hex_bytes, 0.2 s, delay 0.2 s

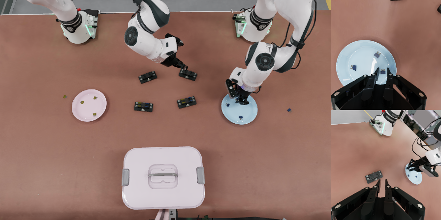R 71 888 554, 60 79 12, 62 -37 -69, 18. L 356 1015 434, 0 100 0, -20 0 98, 28. Camera 1034, -2 94 35, 100 2 0

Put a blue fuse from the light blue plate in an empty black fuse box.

800800800800800800CC3801801805800800800B67
